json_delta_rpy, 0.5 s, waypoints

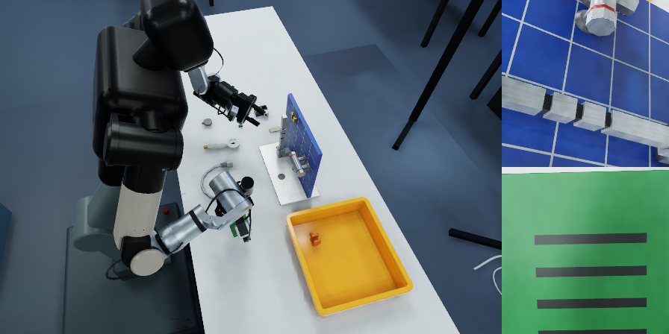R 178 -175 102, 7 33 -94, -99 -10 -11, 26. L 349 131 192, 65 -73 -22, -44 -12 -89, 40. Camera 92 -727 1114, 15 57 -81, 97 -26 0

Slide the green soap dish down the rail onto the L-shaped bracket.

{"right": {"position": {"x": 46.6, "y": 46.8, "z": 45.1}, "rotation": {"roll": 31.5, "pitch": -0.6, "yaw": -5.1}, "grip": 0.00}, "left": {"position": {"x": -30.2, "y": -39.4, "z": 45.1}, "rotation": {"roll": -31.4, "pitch": 30.3, "yaw": 4.1}, "grip": 0.74}}
